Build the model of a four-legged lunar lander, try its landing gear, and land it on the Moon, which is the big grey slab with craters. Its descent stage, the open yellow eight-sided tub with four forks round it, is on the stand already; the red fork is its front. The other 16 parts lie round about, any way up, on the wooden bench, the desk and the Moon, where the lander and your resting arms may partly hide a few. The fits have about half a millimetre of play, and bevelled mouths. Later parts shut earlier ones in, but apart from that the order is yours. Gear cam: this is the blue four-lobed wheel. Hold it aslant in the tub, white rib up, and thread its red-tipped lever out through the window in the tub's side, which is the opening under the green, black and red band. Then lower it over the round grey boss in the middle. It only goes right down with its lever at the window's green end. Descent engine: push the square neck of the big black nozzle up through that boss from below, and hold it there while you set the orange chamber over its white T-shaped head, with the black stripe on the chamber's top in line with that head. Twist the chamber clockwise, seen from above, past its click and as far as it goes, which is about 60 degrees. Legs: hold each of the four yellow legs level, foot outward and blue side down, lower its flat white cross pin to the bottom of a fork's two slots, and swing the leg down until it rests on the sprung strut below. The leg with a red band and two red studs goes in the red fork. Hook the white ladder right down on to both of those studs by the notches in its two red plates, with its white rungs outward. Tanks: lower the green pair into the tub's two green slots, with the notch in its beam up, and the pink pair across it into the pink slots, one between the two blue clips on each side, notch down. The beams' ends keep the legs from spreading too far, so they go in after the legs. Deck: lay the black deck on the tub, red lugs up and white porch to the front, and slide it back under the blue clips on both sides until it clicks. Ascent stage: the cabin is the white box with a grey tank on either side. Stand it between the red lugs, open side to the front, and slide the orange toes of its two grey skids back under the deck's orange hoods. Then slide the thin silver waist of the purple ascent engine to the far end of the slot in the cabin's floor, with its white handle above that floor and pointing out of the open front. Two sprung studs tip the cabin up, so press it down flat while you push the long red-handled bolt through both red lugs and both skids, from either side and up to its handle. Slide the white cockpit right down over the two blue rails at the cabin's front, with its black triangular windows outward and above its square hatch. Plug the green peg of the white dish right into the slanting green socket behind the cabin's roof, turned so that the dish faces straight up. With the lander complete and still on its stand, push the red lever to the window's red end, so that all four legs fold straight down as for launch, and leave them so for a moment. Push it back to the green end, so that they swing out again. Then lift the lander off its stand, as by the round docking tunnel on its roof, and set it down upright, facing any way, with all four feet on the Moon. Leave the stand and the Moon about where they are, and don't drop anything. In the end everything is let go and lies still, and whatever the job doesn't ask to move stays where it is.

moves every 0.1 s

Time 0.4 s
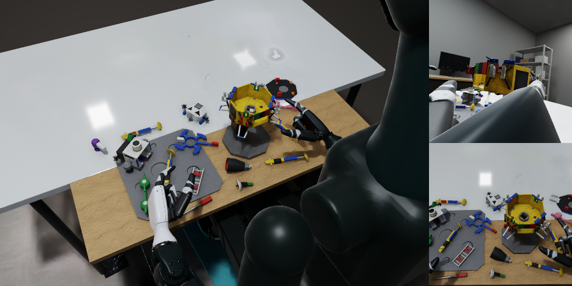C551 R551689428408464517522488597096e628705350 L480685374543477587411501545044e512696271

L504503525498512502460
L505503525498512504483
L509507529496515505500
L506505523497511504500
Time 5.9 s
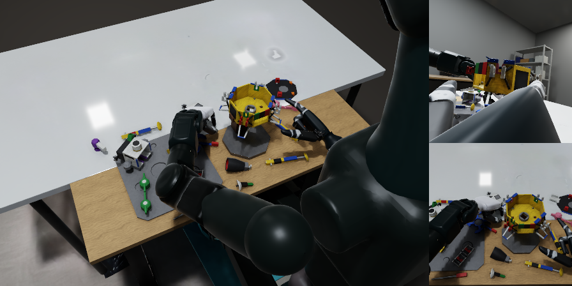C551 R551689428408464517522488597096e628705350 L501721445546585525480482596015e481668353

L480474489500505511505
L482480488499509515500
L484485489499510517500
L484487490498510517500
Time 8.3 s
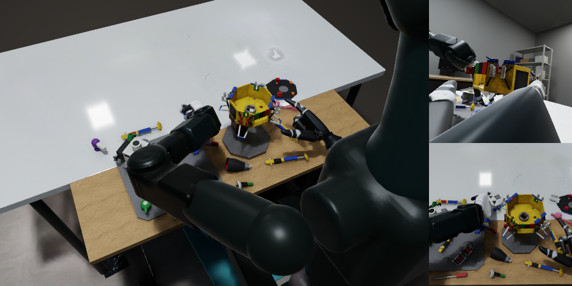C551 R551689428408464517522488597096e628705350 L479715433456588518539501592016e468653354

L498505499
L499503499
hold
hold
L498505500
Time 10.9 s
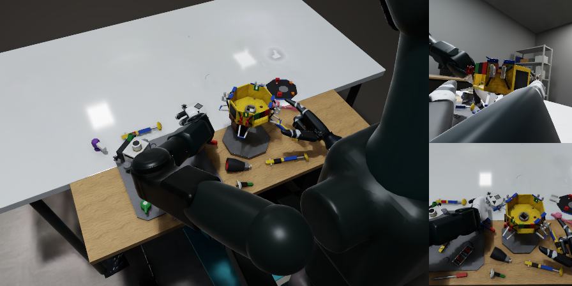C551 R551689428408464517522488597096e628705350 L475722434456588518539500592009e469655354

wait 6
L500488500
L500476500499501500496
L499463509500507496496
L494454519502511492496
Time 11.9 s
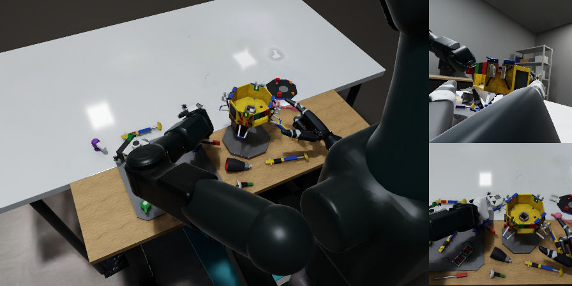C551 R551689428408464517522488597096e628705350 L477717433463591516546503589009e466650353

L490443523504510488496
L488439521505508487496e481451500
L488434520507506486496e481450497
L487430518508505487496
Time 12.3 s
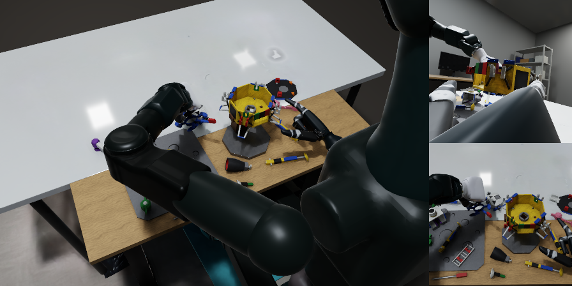C551 R551689428408464517522488597096e628705350 L477698438486597522556489582009e459635353

L489432516509503487496
L491437514510502488496
L491446511509501492496
L492453509507500494496
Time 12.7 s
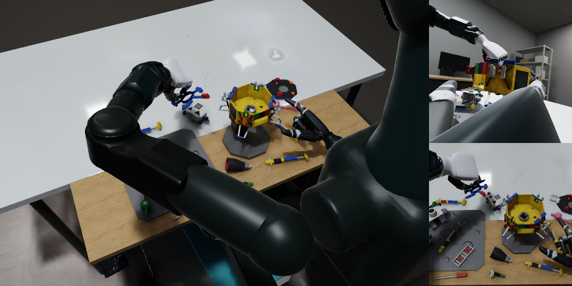C551 R551689428408464517522488597096e628705350 L475679441505595531554471579009e456621350

L495470506505500498496
L495483505503500501496
L498491505
L500494504
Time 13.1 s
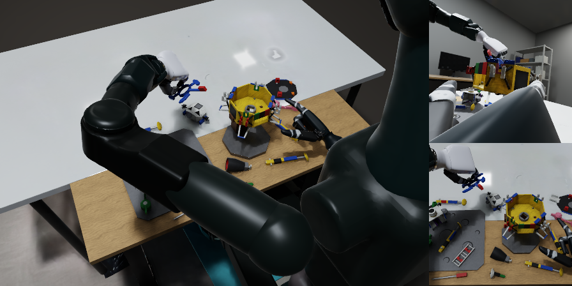C551 R551689428408464517522488597096e628705350 L473674442506594533554469579009e455617350

L500494503
L501494503
L500495503
L500497502
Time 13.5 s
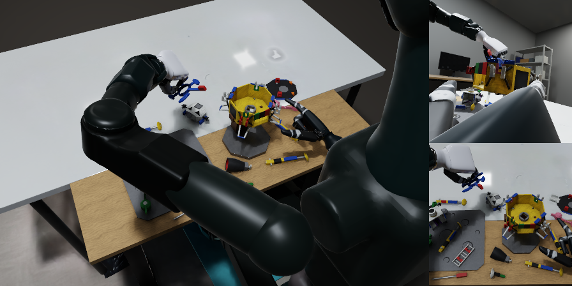C551 R551689428408464517522488597096e628705350 L473674442506594533554469579009e455617350

L500498502
hold
hold
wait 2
R506494504 L509495501500503507496
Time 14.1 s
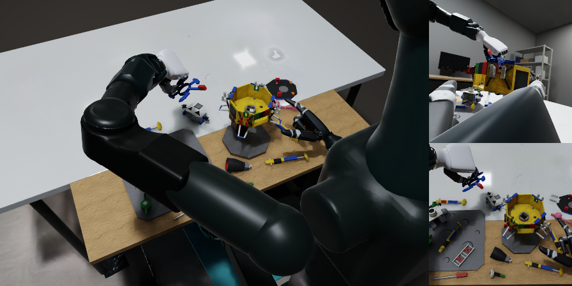C551 R551688428408464517522489597096e629705350 L473673442504594533554470578009e456616350

R512488509 L518490503499506513496
R521482514501502500500 L526487502499509515496
R526479516 L527487503499509516496e516468515
R517485509e519495511 L516492501499506510496e513472511
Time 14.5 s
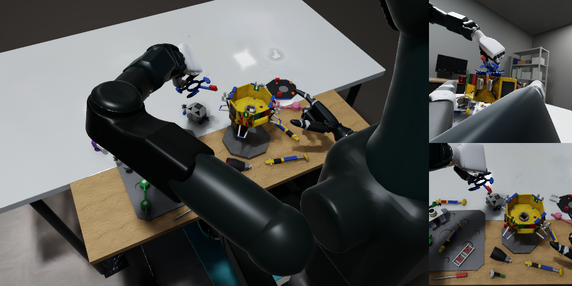C551 R558682432409463518524489596096e633704353 L481670443491594533566481573009e459609354

R516483508e521494513 L513492501500506511496
R520478509 L517492501501506513496
R517480508 L512495500501504511496
R514481505501499499500 L518495501502507511496e514480509
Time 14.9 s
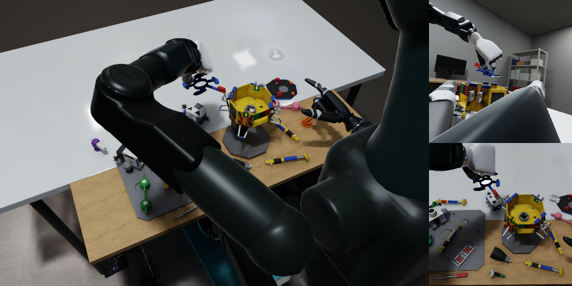C551 R565675435409463518524489596096e640702356 L486667443479591536572490568009e463602357

R514478504500498499500 L517494501503507515496e517477510
R510483503 L520490502505509517496
R505492502 L525489503506509516496
L525491502507509514496
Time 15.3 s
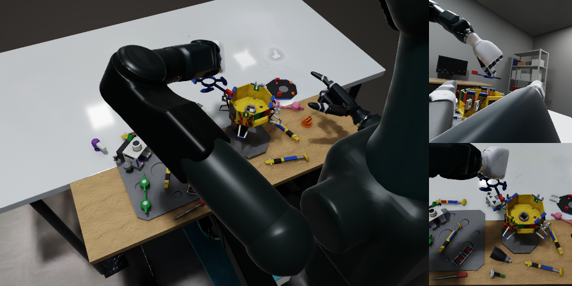C551 R568670436408464517523488596096e643700358 L494663445465582546580500560009e468596360

L524494501508509514496
L525495501509509512496
L526497500509509511496
L525498500510508510496
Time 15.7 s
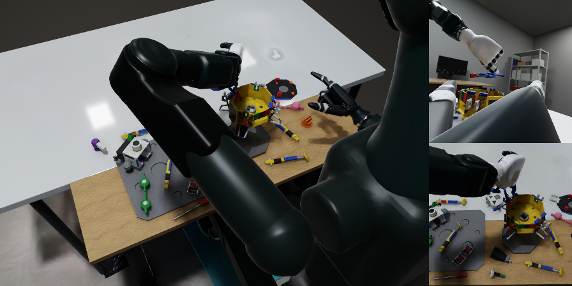C551 R568670436408464517523488597096e643700359 L503660446459567562586506550009e472595363

L525498501511508509496
L525499500512509508496
L525501499512509507496
L524504498512508506496
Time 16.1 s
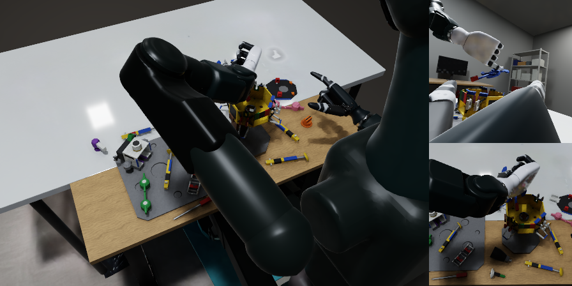C551 R568670436408464517523488597096e643700359 L513657447461548579591507541009e475599366

L524505498513508504496e497533506
L523510498513508502496e493544504
L520518497512506500496
L510519496505502499496
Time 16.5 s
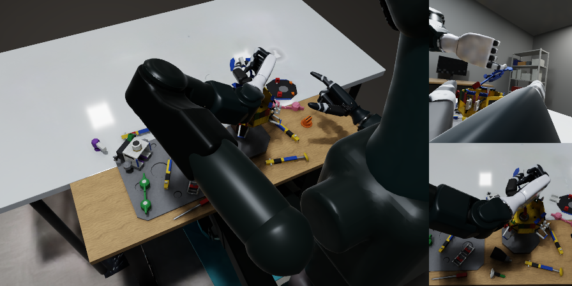C551 R568670436408464517523488597096e643700359 L522658446469530590595504531009e474611368

L506522495500501499496e495532498
L502518497e492531496
L498520497
L498518497499499499496
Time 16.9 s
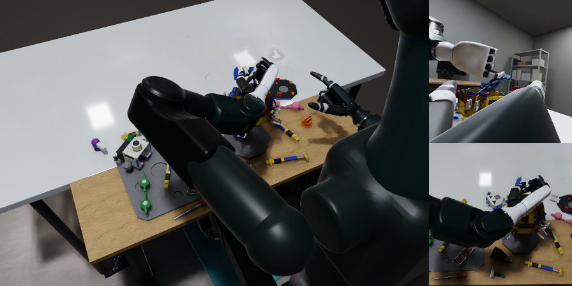C551 R568670436408464517523488597096e643700359 L524664445471530591595503530009e473620368

L499512498
L499510498e496517496
L500509498e496519496
L499512497
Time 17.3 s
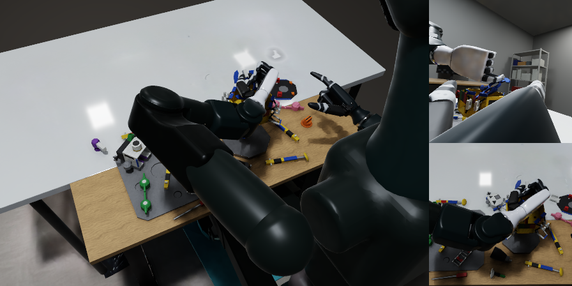C551 R568670436408464517523488597096e643700359 L524666445471529591595503530009e472624367

L498512497
L498509498
L499506499
L500504500
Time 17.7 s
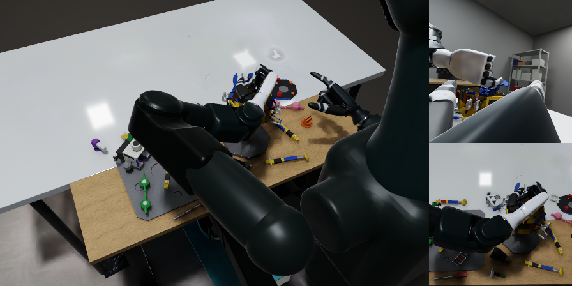C551 R568670436408464517523488597096e643700359 L524668445470530591595503530009e472627367

L500502500
L499502499
L499502499
L499502499
L499502500
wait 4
L501501497
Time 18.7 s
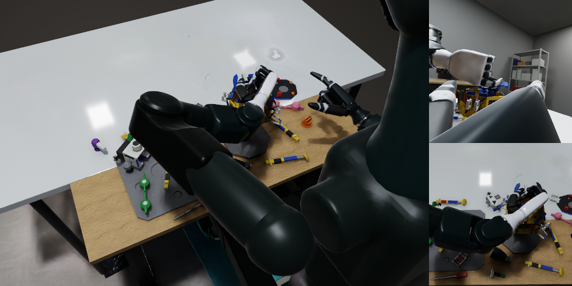C551 R568670436408464517523488597096e643700359 L523669445470530591595503531009e472627367

L502502494500499500496
L502503494
L504504493498499500496
L502505493
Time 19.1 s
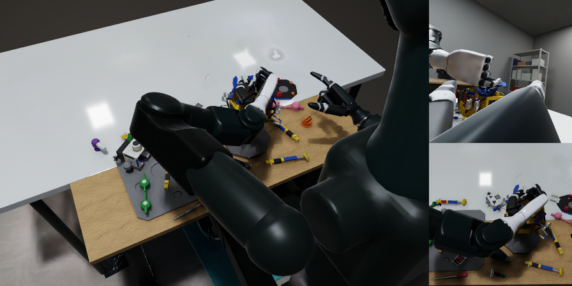C551 R568670436408464517523488597096e643700359 L524669443468530590594503533009e472628367

L503505494498499499496e500507499
L502506494497500498496
L502507494496502497496
L501504496497502498496
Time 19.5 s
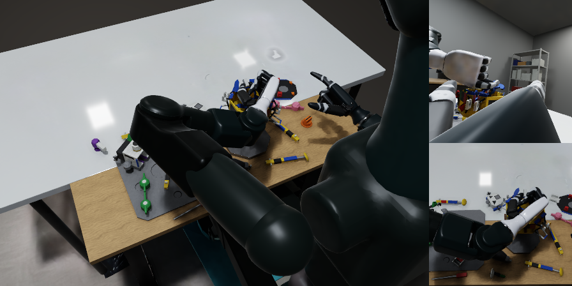C551 R568670436408464517523488597096e643700359 L524671441469532589595503532009e472630366

L502506495497502497496
L502507495497502497496
L502507496497502497496
L501505498494502497496
